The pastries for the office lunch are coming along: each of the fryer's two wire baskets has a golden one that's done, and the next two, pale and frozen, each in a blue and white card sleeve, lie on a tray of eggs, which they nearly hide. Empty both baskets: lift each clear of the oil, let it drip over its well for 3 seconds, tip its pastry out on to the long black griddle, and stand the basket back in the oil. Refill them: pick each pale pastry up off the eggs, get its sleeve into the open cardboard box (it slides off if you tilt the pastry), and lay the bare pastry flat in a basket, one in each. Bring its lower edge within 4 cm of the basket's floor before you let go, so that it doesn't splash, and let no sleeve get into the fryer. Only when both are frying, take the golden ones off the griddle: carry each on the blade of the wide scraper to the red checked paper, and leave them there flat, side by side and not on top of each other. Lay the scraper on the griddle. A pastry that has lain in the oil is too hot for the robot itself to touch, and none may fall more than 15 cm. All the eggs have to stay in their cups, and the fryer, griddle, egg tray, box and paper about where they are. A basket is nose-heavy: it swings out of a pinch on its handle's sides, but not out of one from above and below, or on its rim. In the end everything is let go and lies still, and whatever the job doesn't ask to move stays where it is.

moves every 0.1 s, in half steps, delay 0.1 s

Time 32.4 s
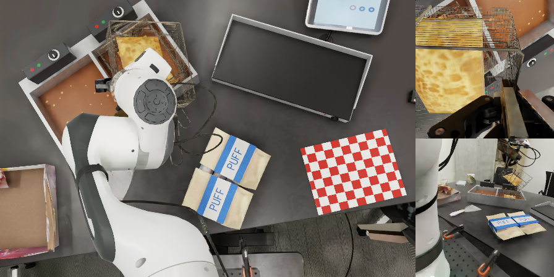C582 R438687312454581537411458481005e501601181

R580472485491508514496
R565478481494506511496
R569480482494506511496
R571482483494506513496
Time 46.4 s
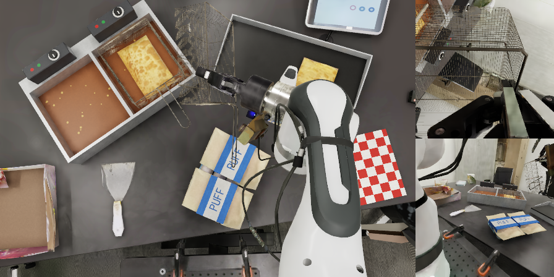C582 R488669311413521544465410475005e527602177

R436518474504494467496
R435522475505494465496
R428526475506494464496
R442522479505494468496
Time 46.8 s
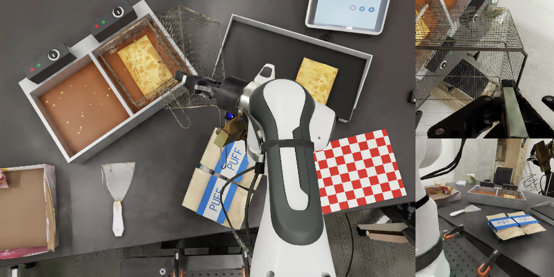C582 R476670309414531541456415472005e520599174

R438524478505494468496
R438526478507494467496
R431530477506494464496
R446524481504494470496
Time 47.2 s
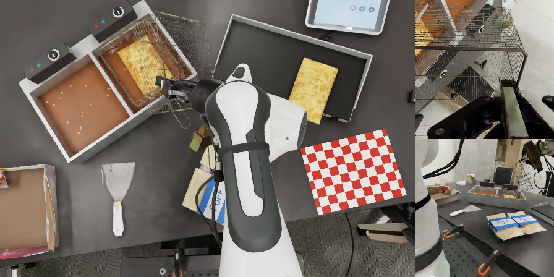C582 R465672307417540539447421469005e515597173

R441522480505494468496
R440522482505494468496
R431524483505496465496
R445520486506496471496
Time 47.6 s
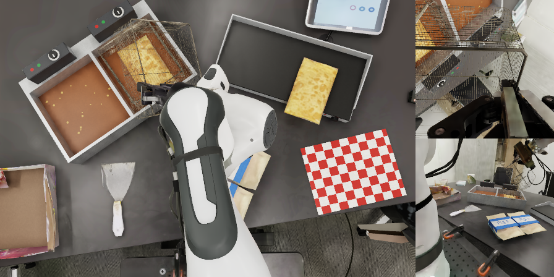C582 R455675304421548537440428466005e511596172

R440518485506496471496
R439518486505496468496
R433520487507496467496
R446516490506498471496
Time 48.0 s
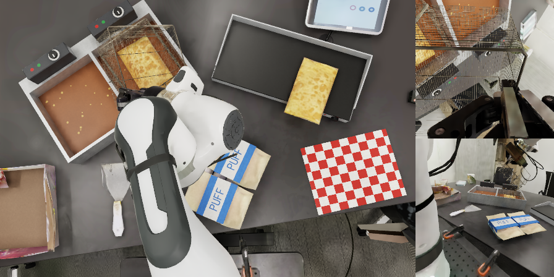C582 R442678301426558535432437462005e506596172

R441516490507496472496
R438518493507496469496
R431520495508494468496
R443516500507496475496
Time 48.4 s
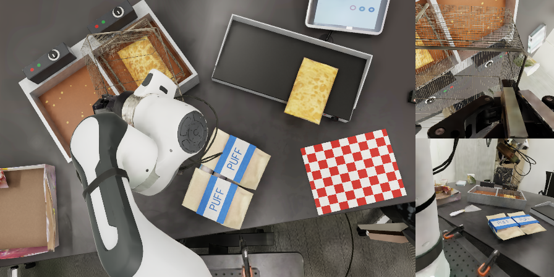C582 R431681298433566534426446459005e502596172

R436518502507496475496
R435520506509496474496
R428522509508496471496
R437516513511496478496
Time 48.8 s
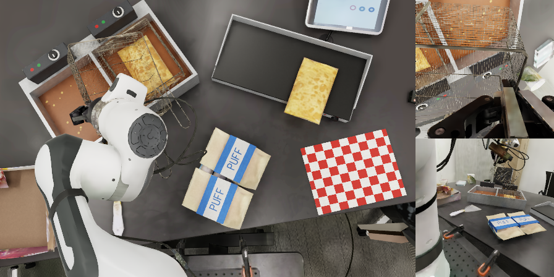C582 R420684295441574533421456456005e499596173

R430514515509496479496
R425516519511494478496
R417520520510494475496
R430516523511494480496
